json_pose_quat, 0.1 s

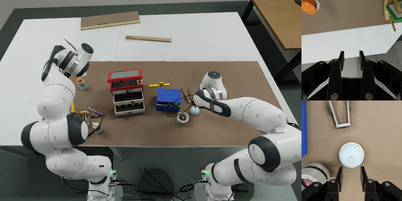R 429 -281 94, 0 1 -100, 5 -100 -1, 34. L 546 614 279, 4 68 -73, -99 13 7, 33. Camera -143 49 1130, 51 0 -86, 0 -100 -1
{"right": {"position": [0.429, -0.281, 0.094], "rotation": [0.006, -1.000, -0.026, 0.000], "gripper": 0.034}, "left": {"position": [0.546, 0.614, 0.279], "rotation": [0.251, -0.602, 0.710, 0.265], "gripper": 0.033}}

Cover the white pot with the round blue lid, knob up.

{"right": {"position": [0.433, -0.284, 0.093], "rotation": [0.001, -1.000, -0.022, 0.000]}, "left": {"gripper": 0.034}}
